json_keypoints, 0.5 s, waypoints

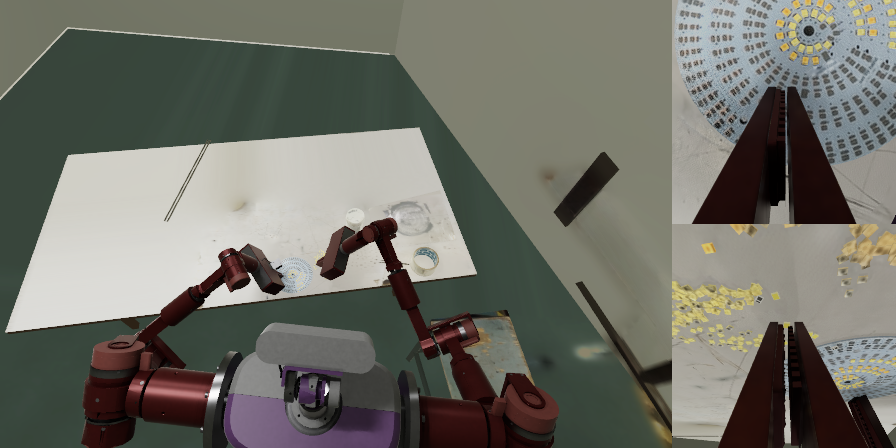R 513 53 23, 8 50 -86, -99 15 -1, 1. L 450 189 18, 28 -33 -90, -77 -64 0, 0. Camera -92 -26 1171, 56 3 -83, 10 -99 3
{"right": {"points": [503.1, -7.1, 126.6, 523.2, 51.4, 23.2, 502.1, 54.6, 23.1]}, "left": {"points": [416.9, 228.5, 126.0, 442.5, 182.7, 17.6, 457.8, 195.6, 17.7]}}

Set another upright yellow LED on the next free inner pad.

{"right": {"points": [510.9, -4.7, 138.3, 521.7, 56.4, 35.1, 501.7, 56.1, 34.8]}, "left": {"points": [416.9, 228.9, 126.2, 442.3, 183.0, 17.8, 457.7, 195.8, 17.8]}}
